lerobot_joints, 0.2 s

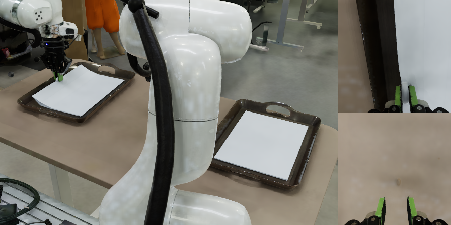R joints 17 18 15 -105 7 131 23, 555 -40 93, 4 21 -98, 9 -97 -21, 31. L joints -8 4 6 -128 1 131 -8, 532 393 51, 0 1 -100, 11 -99 -1, 9. Camera -410 -641 704, 74 43 -52, 51 -86 0
{"right_j1.pos": 16.5, "right_j2.pos": 17.8, "right_j3.pos": 15.3, "right_j4.pos": -105.2, "right_j5.pos": 6.7, "right_j6.pos": 130.8, "right_j7.pos": 23.5, "right_grip.pos": 38, "left_j1.pos": -7.6, "left_j2.pos": 3.7, "left_j3.pos": 6.2, "left_j4.pos": -127.6, "left_j5.pos": 0.6, "left_j6.pos": 131.4, "left_j7.pos": -7.7, "left_grip.pos": 11}

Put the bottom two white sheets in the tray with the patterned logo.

{"right_j1.pos": 19.0, "right_j2.pos": 20.7, "right_j3.pos": 15.7, "right_j4.pos": -101.7, "right_j5.pos": 5.7, "right_j6.pos": 131.1, "right_j7.pos": 26.6, "right_grip.pos": 38, "left_j1.pos": -7.3, "left_j2.pos": 4.6, "left_j3.pos": 6.4, "left_j4.pos": -128.5, "left_j5.pos": 0.3, "left_j6.pos": 133.3, "left_j7.pos": -6.8, "left_grip.pos": 0}
